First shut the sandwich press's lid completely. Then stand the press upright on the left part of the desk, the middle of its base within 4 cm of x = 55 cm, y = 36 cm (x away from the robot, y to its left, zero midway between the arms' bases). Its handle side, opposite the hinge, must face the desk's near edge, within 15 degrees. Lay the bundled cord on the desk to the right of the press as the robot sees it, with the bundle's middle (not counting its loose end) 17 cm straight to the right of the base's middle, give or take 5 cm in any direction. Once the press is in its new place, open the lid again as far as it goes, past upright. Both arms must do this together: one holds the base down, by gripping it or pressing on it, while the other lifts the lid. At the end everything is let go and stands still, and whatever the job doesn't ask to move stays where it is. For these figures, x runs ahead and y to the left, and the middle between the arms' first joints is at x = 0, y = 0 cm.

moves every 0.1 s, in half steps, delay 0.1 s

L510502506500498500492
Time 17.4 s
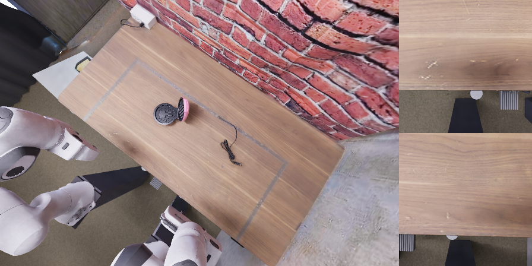C582 R497652191501600498582497443078e430566099 L394655263498600495581499441078e329565172

L521504508501496502492
L549510520502492503500
L574518530501488506500
L577522531500490507500
L588528534497488507500
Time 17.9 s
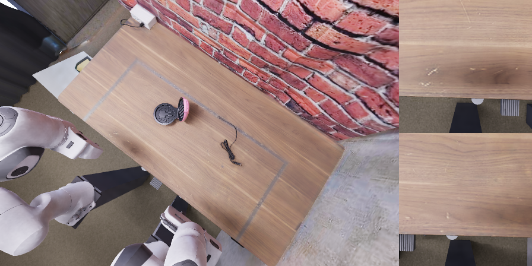C582 R497652191501600498582497443078e430566099 L398655265497600498582501443069e332564175

L595530539497486507500
L602532542497484507500
L607532543497484507500
L610534544498484508500
L608534545500484507500
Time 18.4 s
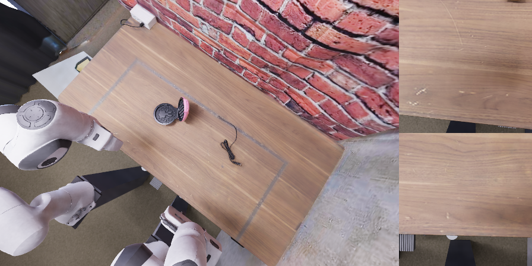C582 R497652191501600498582497443078e430566099 L412658271493600498586505449069e344560188

L608534545500484507500
L606534549501484509500
L604532550502484511500
L604532550502484511500
L604532550502484511500
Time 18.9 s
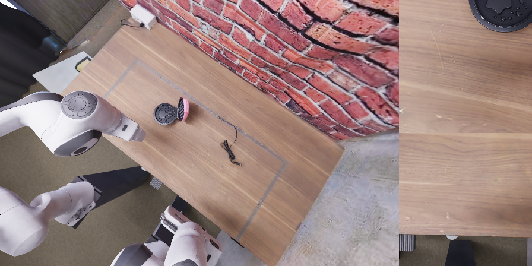C582 R497652191501600498582497443078e430566099 L430662277490600498590508458069e356559203

L602532546502486511500
L602532546502486511500
L601532545501484513500
L599530546501484513500
L599530546501484513500
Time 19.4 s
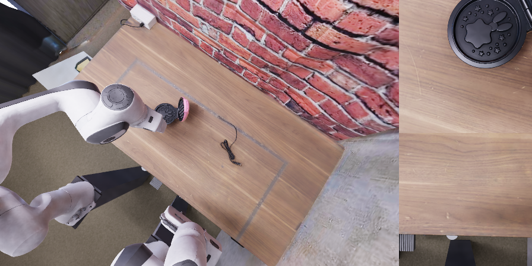C582 R497652191501600498582497443078e430566099 L446665285487599500593512465069e368563217

L602530546501484513500
L597528545500484512500
L574524535500488512500
L565522531502490511500
L557520529502490511500
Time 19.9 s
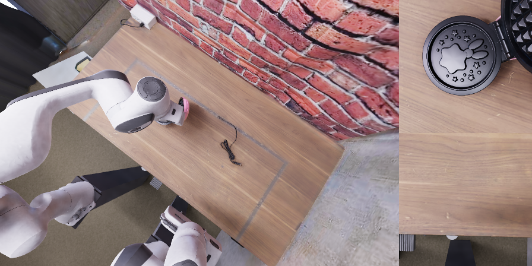C582 R497652191501600498582497443078e430566099 L461669291483599499595516473069e379571228

L551516528501490509500
L548514525501492509500
L539512523502492508500
L534512522502494508500
L525510515502494508500
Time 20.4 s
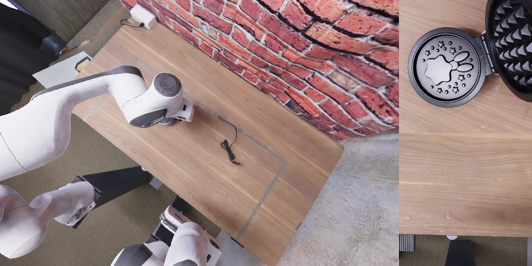C582 R497652191501600498582497443078e430566099 L469671294482598498596517476069e385576232

L523510514502496508500
L523510514502496508500
L523508514502494508500
L523510514502494508500
L517508513504496507500
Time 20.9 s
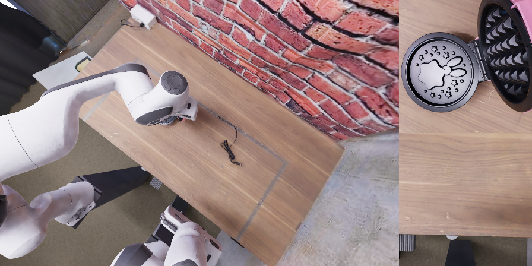C582 R497652191501600498582497443078e430566099 L472672295481598498596518478069e388579234

L513508511504496507500
L510506508504498507500
L507506508501498506500
L504504507501498506500
L504504507501498506500
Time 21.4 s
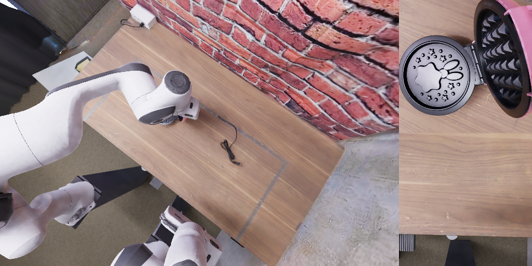C582 R497652191501600498582497443078e430566099 L474672296480598498596519479069e389580235

L506506506503498505500
L505504504
L503504501
hold
hold
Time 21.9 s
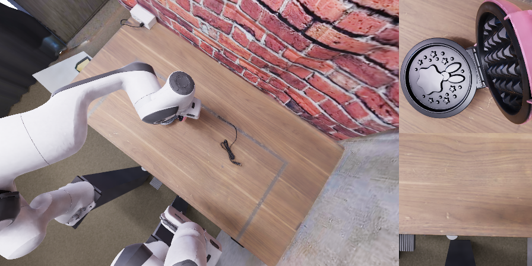C582 R497652191501600498582497443078e430566099 L475673297478597499596522480069e391582236

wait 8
L508500505
L517502513
L539508530
L561516548
L561520548
L565534550
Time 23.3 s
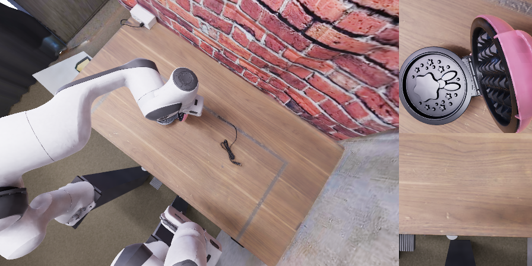C582 R497652191501600498582497443078e430566099 L479672301478598500596521481069e394586238

L561542548498504501500
L553540543
L538542533
L524542525
L513538518
